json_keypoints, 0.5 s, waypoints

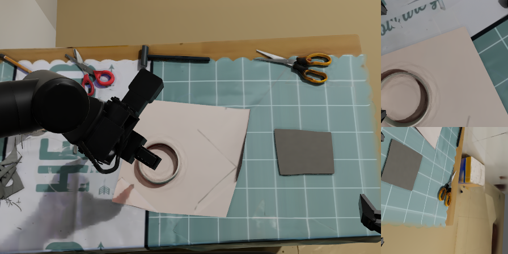R 258 -322 148, 78 24 -58, 27 -96 -3, 107. L 350 147 50, 7 -4 -100, -54 -84 0, 107. Camera 160 9 872, 27 2 -96, -1 -100 -2
{"right": {"points": [164.2, -351.4, 216.9, 240.7, -261.5, 149.9, 275.1, -383.3, 145.6]}, "left": {"points": [341.3, 151.7, 169.8, 315.7, 93.3, 50.0, 384.2, 199.8, 50.4]}}

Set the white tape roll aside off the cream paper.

{"left": {"points": [326.7, 92.6, 164.2, 291.1, 40.7, 44.0, 363.7, 144.4, 44.3]}}
